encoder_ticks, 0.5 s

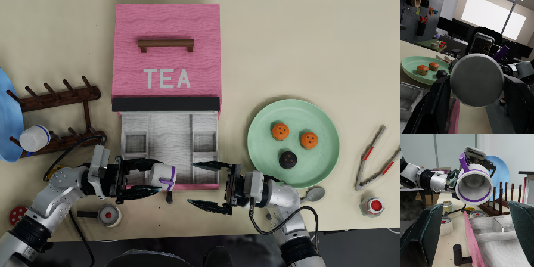R joints -15 -36 24 10 52 -21 68, 228 -40 117, 12 96 27, 99 -11 -3, 61. L joints -23 49 -31 -3 -68 0 -61, 234 30 134, 5 -98 19, -94 2 35, 45. Camera 93 -53 930, 27 1 -96, 4 -100 0
1880,1634,2322,2165,2639,1810,2820,61,1790,2604,1699,2018,1277,2047,1355,45

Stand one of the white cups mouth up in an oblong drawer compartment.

1870,1656,2339,2138,2625,1827,2777,62,1788,2605,1699,2017,1275,2048,1355,0
